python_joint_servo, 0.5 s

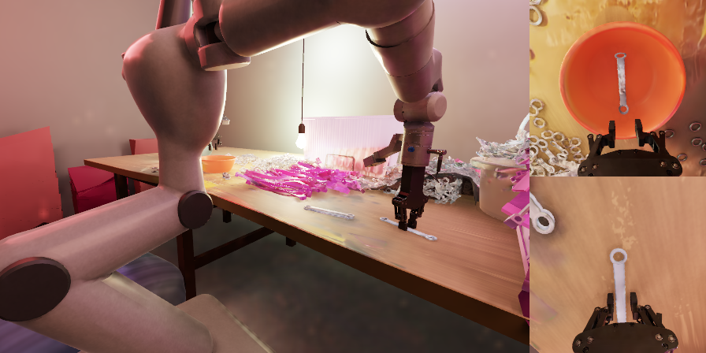R joints 99 85 -125 -93 13 24 61, 324 -477 17, 0 0 -100, 95 -30 0, 23. L joints -108 69 121 -74 -10 -4 -78, 407 498 118, 0 0 -100, -100 7 0, 28. Camera -311 -681 244, 66 72 -20, 74 -67 0
right.servo_j([1.732, 1.485, -2.186, -1.630, 0.218, 0.412, 1.073])
right.gripper.move(0.023)
left.servo_j([-1.883, 1.203, 2.107, -1.290, -0.168, -0.062, -1.364])
left.gripper.move(0.028)

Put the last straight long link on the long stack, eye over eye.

right.servo_j([1.719, 1.478, -2.194, -1.626, 0.227, 0.408, 1.053])
right.gripper.move(0.018)
